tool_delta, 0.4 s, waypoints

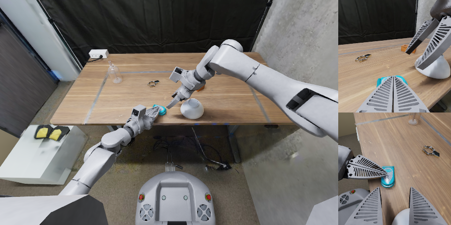R 4 566 498, -47 86 19, 36 -1 93, 75. L -74 613 484, 46 37 81, 87 0 -49, 0. Base. Head 0 53. Camera 658, -1 80 60, 100 1 0

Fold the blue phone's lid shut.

R481597446483511521511 L501501501500500500500 B500500500
